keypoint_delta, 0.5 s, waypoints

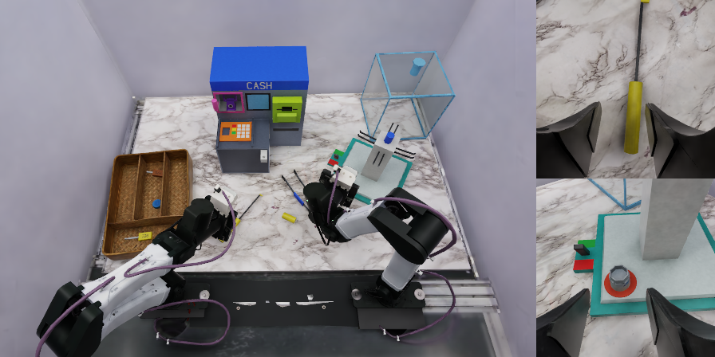R 222 881 493, 54 11 84, 84 0 -54, 55. L -140 908 375, 44 59 68, 84 1 -54, 44. Camera 979, -1 87 49, 100 1 0

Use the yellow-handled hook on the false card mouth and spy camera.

R500500500500500500500500500 L506501503512493492517494499
